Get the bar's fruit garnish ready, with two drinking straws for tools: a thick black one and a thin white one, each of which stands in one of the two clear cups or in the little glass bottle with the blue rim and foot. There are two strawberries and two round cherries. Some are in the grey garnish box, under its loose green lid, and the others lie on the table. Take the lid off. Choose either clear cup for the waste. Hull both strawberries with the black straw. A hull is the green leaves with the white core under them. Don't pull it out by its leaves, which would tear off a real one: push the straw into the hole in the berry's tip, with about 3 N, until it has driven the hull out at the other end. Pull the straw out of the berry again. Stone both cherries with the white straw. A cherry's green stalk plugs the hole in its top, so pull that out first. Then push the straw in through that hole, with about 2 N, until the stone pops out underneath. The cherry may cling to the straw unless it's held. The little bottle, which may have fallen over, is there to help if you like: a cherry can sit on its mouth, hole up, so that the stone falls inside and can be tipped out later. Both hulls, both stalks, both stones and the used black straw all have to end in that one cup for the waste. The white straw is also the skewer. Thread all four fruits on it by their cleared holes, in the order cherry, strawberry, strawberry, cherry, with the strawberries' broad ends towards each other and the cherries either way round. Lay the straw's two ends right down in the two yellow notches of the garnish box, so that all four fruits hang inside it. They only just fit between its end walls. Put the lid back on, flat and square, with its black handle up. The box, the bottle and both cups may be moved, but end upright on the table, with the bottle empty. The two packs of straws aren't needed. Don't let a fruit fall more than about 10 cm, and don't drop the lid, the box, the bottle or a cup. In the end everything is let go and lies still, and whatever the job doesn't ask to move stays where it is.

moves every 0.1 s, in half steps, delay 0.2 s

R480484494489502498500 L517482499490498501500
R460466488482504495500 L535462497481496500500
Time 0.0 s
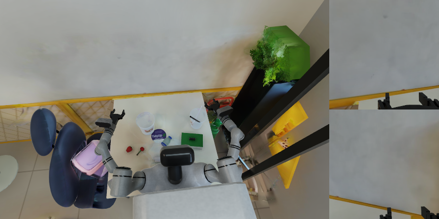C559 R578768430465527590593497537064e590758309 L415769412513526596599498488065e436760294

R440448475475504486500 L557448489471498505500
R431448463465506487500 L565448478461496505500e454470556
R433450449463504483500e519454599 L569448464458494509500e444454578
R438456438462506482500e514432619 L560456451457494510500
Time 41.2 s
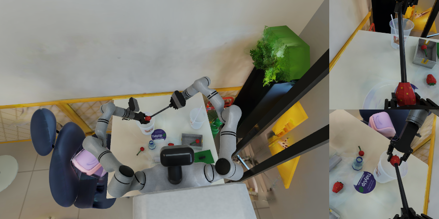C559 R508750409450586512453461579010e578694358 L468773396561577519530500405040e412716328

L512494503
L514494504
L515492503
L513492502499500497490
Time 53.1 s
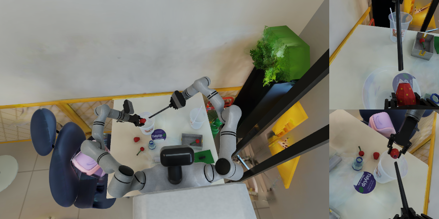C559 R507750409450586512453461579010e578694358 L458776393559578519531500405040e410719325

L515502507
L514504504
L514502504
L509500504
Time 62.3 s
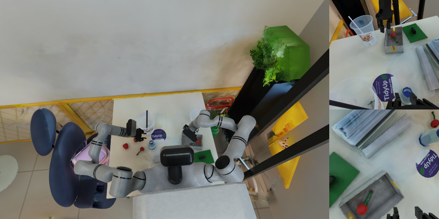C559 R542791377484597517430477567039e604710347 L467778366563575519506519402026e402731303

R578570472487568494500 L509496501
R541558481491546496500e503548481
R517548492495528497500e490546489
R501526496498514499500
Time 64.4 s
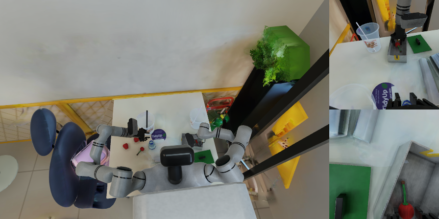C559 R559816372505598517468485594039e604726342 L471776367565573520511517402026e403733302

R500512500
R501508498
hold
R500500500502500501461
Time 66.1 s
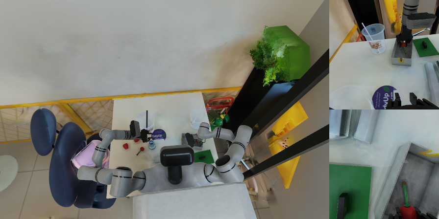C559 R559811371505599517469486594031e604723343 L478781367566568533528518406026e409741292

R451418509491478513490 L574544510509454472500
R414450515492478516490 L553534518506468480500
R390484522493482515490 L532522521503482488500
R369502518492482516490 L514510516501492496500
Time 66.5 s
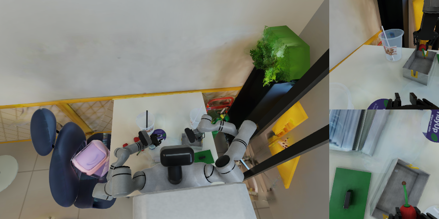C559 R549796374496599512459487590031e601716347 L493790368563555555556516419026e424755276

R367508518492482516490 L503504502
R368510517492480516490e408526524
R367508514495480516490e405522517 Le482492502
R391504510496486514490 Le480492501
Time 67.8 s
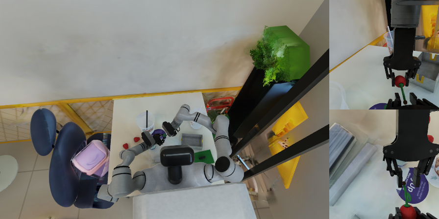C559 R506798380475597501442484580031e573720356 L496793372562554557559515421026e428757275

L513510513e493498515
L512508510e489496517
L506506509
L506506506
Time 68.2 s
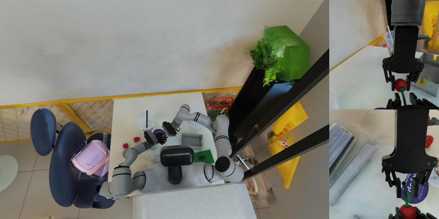C559 R506798380475597501442484580031e573720356 L499795374562554557559515421026e429758278

L510504507
L510506507
L510506507e490496512
L504502505e486494510
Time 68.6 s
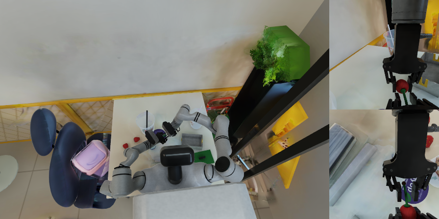C559 R506798380475597501442484580031e573720356 L501796375562554557559515421026e429758280

hold
L497500501500500500474
L497502501500500500474
L497502501500500500486
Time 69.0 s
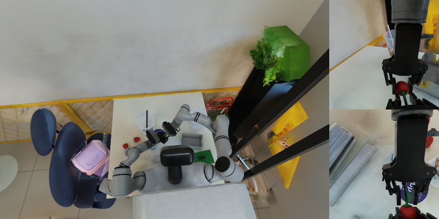C559 R506798380475597501442484580031e573720356 L502796376563554557559515421014e428757281

hold
hold
hold
hold
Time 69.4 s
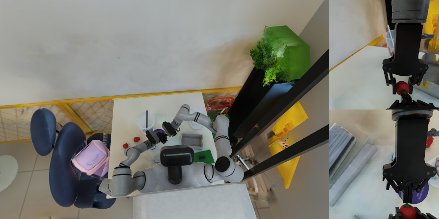C559 R506798380475597501442484580031e573720356 L501796376563553557559515421004e427757281

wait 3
L492498495
L483496486
L478496483
L479494484
R508506498509484497490 L475472505505496496497
R516512498519466496490 L470452524508492491497
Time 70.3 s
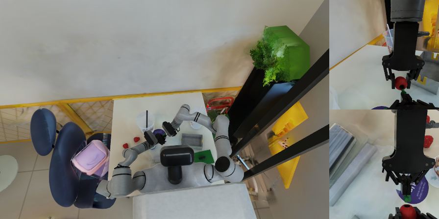C559 R506798380475597501442484580031e574721356 L498796373563554556559515421004e425755279

R517518485528446497490 L456428545510488488497
R520522480537432495490 L445414555510486485497
R509526468535426494490 L434418565508482484497
R495526461532426492490 L428434567504480483497
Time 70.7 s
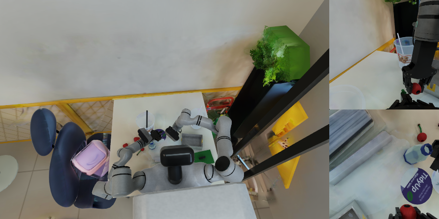C559 R509802378476596512416474548031e578722355 L488782381561545565567515427004e420753279

R479528451530426491490 L417476570493476486497
R471530445530424491490 L409508570485474490497
R466532447527422491490 L428524551484480495497
R464532453524422492490 L449526538487486498497
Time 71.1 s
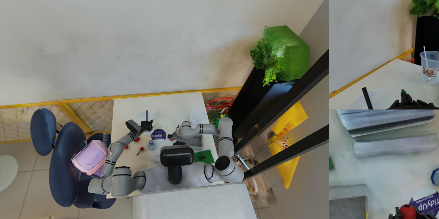C559 R508808370475594521403477490031e581724353 L470777396553543573580504440004e416750284

R472534470517446496490e487520494 L476516518493494500497
R481538478508466498490e492526490 L496500507
R493538488504486498490 L504498501500500500523
R497530493 L503498499500500500523
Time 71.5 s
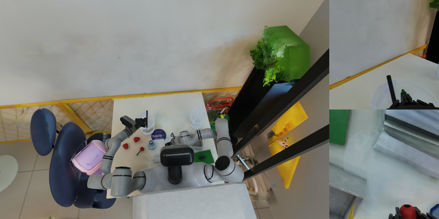C559 R503816364470593522416485448031e578727353 L463780401549547574583500445004e415749288

R497516493 L506498499501500498517
R497506493 L506498499
R498502496499498502520 L504498498
R498502496499498502520 L503498499
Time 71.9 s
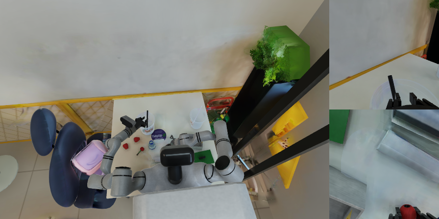C559 R503819364470593523416486448031e578729351 L463780401548546574584500445025e415749288

R501502498498500499516
hold
hold
hold
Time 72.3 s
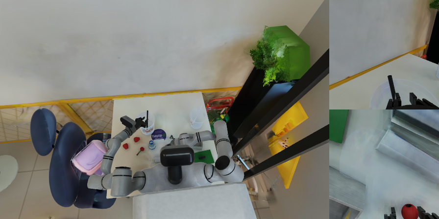C559 R502820364470593522416485447049e578729351 L463780401549546574584500445025e415749288

hold
hold
hold
hold
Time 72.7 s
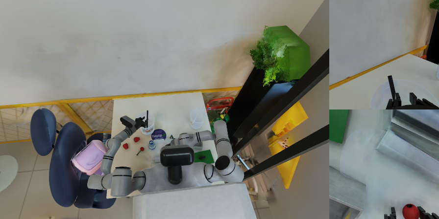C559 R502820364470593522416485447049e578728352 L463780401549546574584500445025e414748287

hold
R508482495 L491490485
R513464492 L482480469
R510446488493512507500 L472478463505520522500
R510438485482522512500 L471478460509540544500
R497440493474534519477 L473474464514548552526
R483444504469546523477 L479480463517552554526
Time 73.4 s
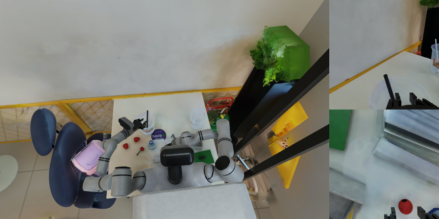C559 R504810361467593518413478456049e582726352 L460776393552551569573515433025e408743286

R467446510467548521485 L481490464518554552517
R459448519467548521500 L482494462518556552500
R452448526470548521500 L486500462518556550500
R449448527470546521500 L488504464519558548500
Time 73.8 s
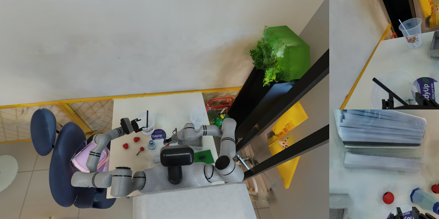C559 R498798363457590510410457496026e585724352 L456773385555564554527548416051e400732290

R444448528470546521500 L490512460519560548500
R443448532468546520500 L492518461518560545500
R443448532468544520500 L495524461518560545500
R442448534467544521500e470510502 L495528461518562545500
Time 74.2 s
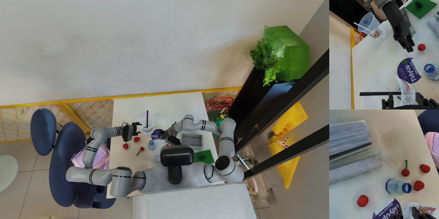C559 R486787370446584507423448538026e581724353 L455776377552576540470560426051e397724294

R444450535467544521500e469512499 L496532462515564543500
R447452534467544521500 L495536463513564542500
R448450533466542523500 L496540466513566542500
R448448536465542525500 L497544467512566541500e512502536
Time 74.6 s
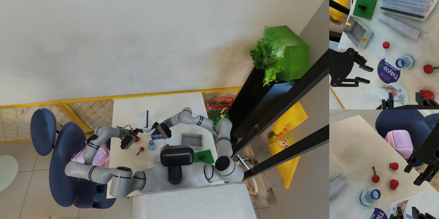C559 R475776378436576507451452573026e575725354 L455783368542587528423550460051e397721300

R453450536463542524500 L500546471508566539500e517506544
R454450534463540524500 L502550471504568538500
R464460527471532522500 L501552477502570537500
R474470519477524516500 L502552482499570535500
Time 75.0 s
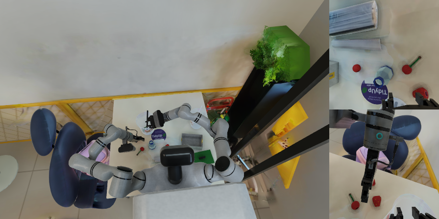C559 R465765386426566509486470594026e571726354 L454793361525595515403524508051e400721309

R490488512487512508500 L502552487493568533500
R497496505 L504552491491570532500
L506546499493548522500
L506540502495526511500
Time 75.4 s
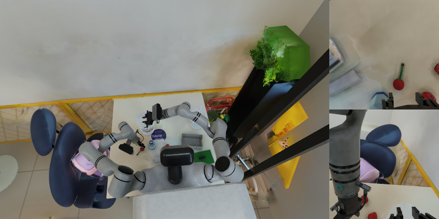C559 R462762389422561511497479598026e569726354 L453805357505600502418503558051e407721320

L502522501498512506500
L502504501
hold
hold
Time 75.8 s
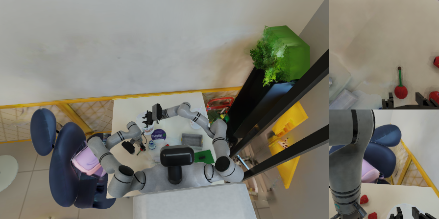C559 R462762389422561511497479598026e569727353 L454810357500600500425500567051e412724325

hold
L499516502
L499530502500498500500
L501526498
L502520501
L502520501
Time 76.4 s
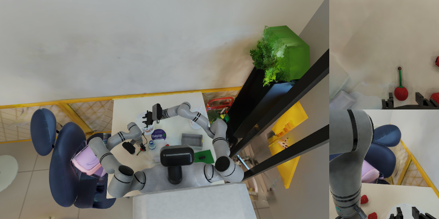C559 R462762389422561511497479598026e569727353 L454814357500600500425500566051e413725325

L500520500500498500500
L500518500
L500512500
L501512498
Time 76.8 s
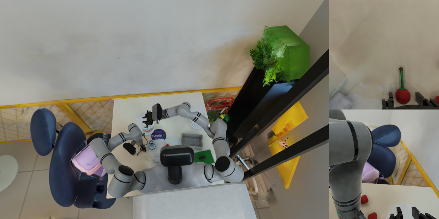C559 R462762389422561511497479598026e569727353 L454818357500600500424500566051e414727325

L500514500
L500514500500498500500
L500508500
L501504498
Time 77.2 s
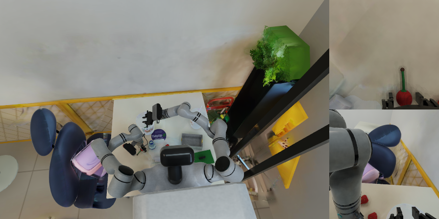C559 R462762389422561511497479598026e569727353 L454820357500600500424500565051e414728324

L500502500500500500460
L500502500498500499460
L500502500500500500461
L500502500500498500469
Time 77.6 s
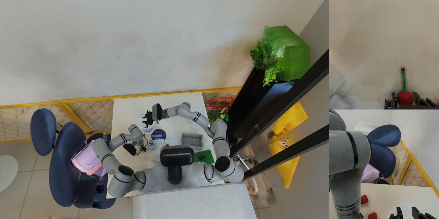C559 R462762389422561511497479598026e569727353 L454821357500600500424500565032e415729324

L500502500500500500469
L500500500500500500469
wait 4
R500496500496506502500 L500482500
R498492499491512506500 L500460500
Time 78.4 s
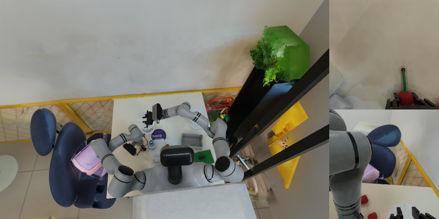C559 R462762389422561511497479598026e569727353 L454821357500600500424500565031e414728325

R498492496494510506500 L492440505496474495490
R499494497497506505500 L486430507491450492490
R499496497 L475430517488434492490
L470432524488424492490
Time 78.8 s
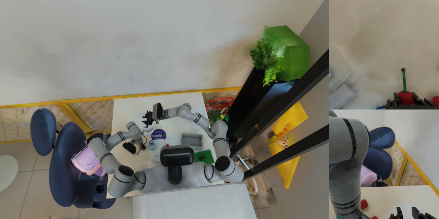C559 R462760389420559514506485599026e570728353 L454810358504600497413505550031e412724325

L469434533488422492490
L469434540490424493490
L476434549491424492490
L481436552491424492490
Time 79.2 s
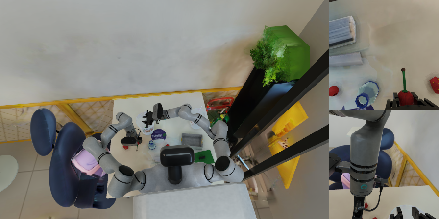C559 R462760389420558514506485599026e571729352 L448796364513599493401512492031e410717326

L487438553491422492490
L493440555492424490490
L499442557493424488490
L505442558493424488490
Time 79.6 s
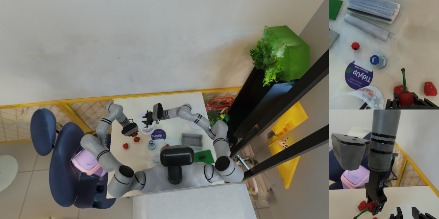C559 R462760389420558514506485599026e571729352 L445783375522597496424515437031e411711329

L511444557493424486490
L515446555494424484490e509492508
L512456544497440486490e503498502
L510470528498456489490
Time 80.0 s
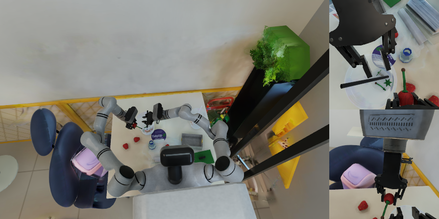C559 R462760389420558514506485599026e571729352 L446772387532595507475516404031e412707331

L505484515499478494490
L501494506
hold
hold
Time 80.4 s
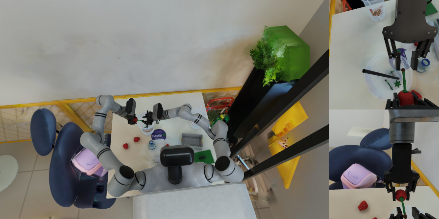C559 R462760389420558514506485599026e571729352 L448768391534593512494515401031e412707331

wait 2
R486508503
R475516505
R482518505
R487514506
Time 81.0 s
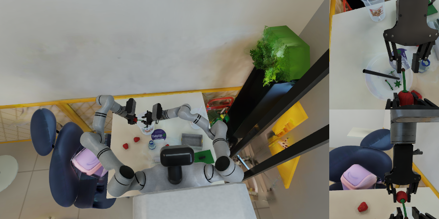C559 R459761389420558514506485599026e569729352 L448768391534593512494515401031e412707331

R487514508
R487514506
R490514505
R492512505
